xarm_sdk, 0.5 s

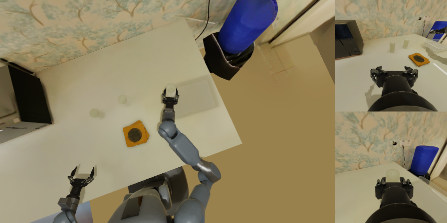R 645 -305 180, 86 -30 -41, -32 -95 1, 62. L 294 326 157, 77 -23 -59, -28 -96 2, 103. Camera 371 -217 1273, 12 -3 -99, -24 -97 0
right.set_servo_cartesian([645.4, -304.7, 180.0, 178.6, -65.5, -17.5])
right.set_gripper_position(509)
left.set_servo_cartesian([294.4, 326.2, 157.1, 178.3, -53.6, -14.7])
left.set_gripper_position(850)

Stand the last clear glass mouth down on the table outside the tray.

right.set_servo_cartesian([650.6, -187.0, 129.2, 180.4, -65.7, -17.9])
right.set_gripper_position(169)
